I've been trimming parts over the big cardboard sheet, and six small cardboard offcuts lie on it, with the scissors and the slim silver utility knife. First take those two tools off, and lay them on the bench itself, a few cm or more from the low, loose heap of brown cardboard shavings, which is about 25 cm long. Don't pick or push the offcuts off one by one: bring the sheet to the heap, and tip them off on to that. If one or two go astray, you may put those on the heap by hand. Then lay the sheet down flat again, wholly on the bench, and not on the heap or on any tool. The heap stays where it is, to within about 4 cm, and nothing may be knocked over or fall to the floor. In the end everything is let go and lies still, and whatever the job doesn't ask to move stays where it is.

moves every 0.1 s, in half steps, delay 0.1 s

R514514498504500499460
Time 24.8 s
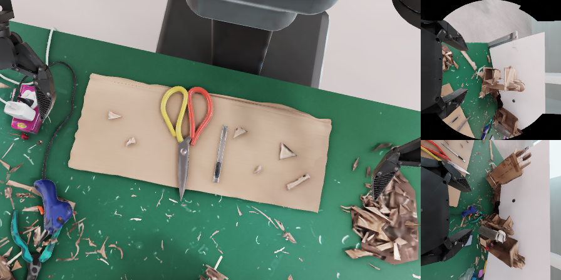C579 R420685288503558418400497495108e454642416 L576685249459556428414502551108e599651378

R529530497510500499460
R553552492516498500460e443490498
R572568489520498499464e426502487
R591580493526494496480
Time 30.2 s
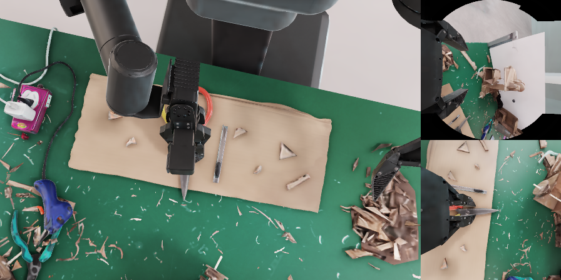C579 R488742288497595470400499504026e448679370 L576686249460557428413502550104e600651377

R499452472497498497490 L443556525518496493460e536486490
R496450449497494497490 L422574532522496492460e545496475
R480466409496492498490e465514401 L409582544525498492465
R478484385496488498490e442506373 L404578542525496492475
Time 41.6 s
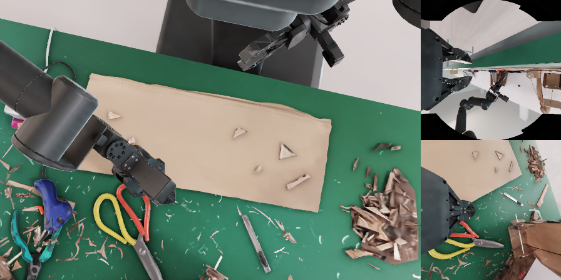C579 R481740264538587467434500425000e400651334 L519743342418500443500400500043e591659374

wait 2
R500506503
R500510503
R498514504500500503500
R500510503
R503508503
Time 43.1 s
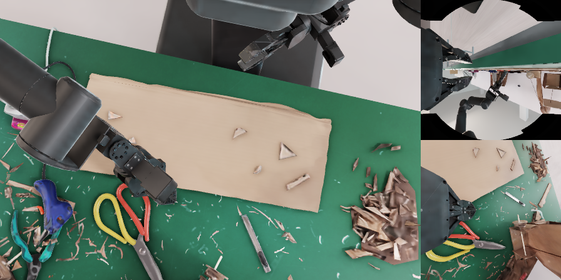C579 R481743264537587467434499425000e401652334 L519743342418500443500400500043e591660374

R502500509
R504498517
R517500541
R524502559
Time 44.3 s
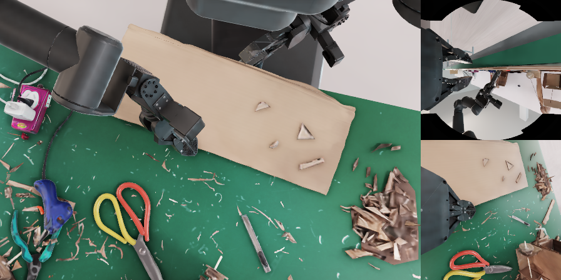C579 R494743293537587467434499425000e402656346 L519743342418500443500400500043e591660374

R494478500
R482456481
R448438455
R425432443
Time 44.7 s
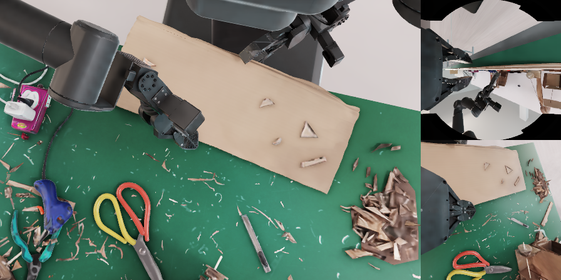C579 R488734290538587468435501424000e399651347 L519743342418500443500400500043e591660374

R442458457494500502500
R478484480e492486509
hold
hold
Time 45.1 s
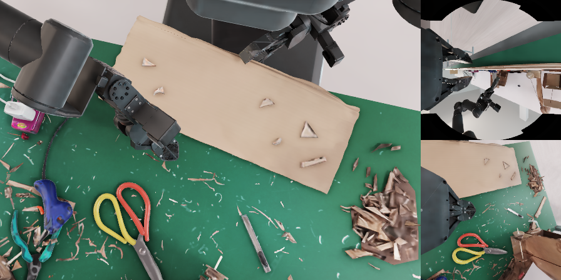C579 R483730286537587466434498425000e395646347 L519743342418500443500400500043e591660374

hold
hold
L496500498500508500476
L492500499500514500476
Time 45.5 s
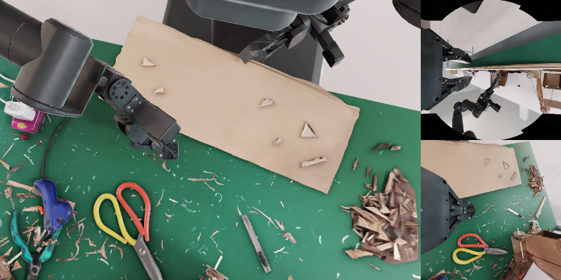C579 R483730286537586466434499424000e395646347 L519743342417501445500400499037e592660374

L489498496498518501483
L487498498498518501494
L490498498500514500500
L492498499500510500500e523504481
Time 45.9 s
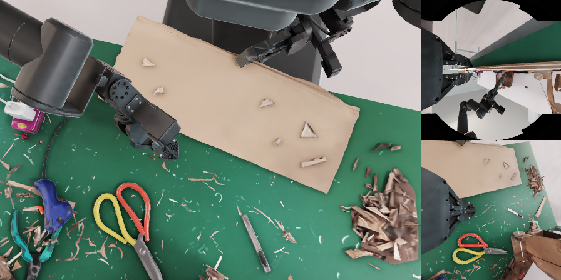C579 R483730286537586466434499424000e395646347 L517743341411501454499400500020e597660371

L494498502e517504486
L496498501
hold
hold
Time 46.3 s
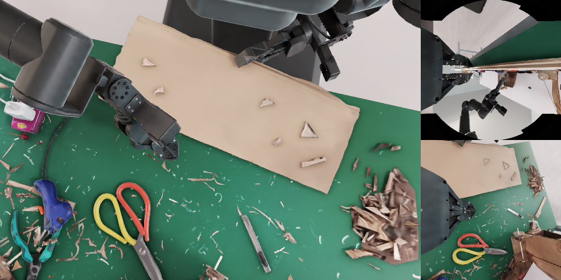C579 R483730286537586466434499424000e395646348 L517743341410500457500400500020e599661369

hold
R484488493497502497500 L500500500500500500480
R467476486496502495500 L500500500500500500480
R431458475494502492500 L500500500500500500488
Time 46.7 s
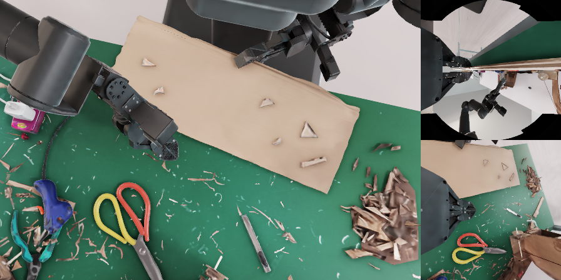C579 R481728285539585465434499425000e392639350 L517743341410500457500400500003e599660369

R412440467491500489500
R395434463489502493500 L501478502
R398430463488502492500 L501456504
R408422463489502491500 L505432496502498506498
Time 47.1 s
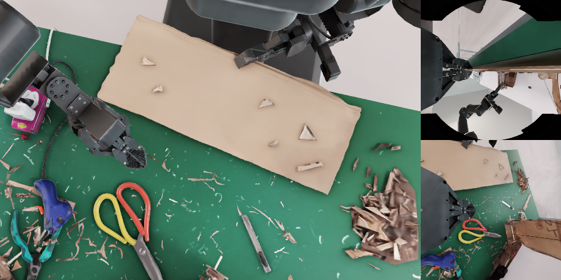C579 R465713278548578459435501424000e386617357 L517739341410500457499400500003e602658370

R412418465491504492500 L507418484503498510498
R428404462488502492500 L511430451505494515498
R436398462489502493500 L515444422504490517498
R449392462489502493500e520406514 L515452406504488517498
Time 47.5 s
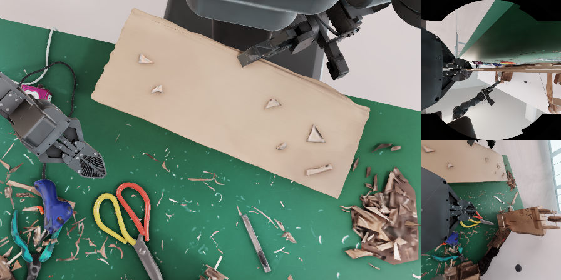C579 R452694271554571454434502425000e387596362 L519725332412493452509401497003e610652370

R458390463489502493500e524412513 L515454406504488517498
R465406472492500496500 L516454408503490519498
R470414473492502496500 L517454406503490519498
R476426475492502496500 L514458412504490517498
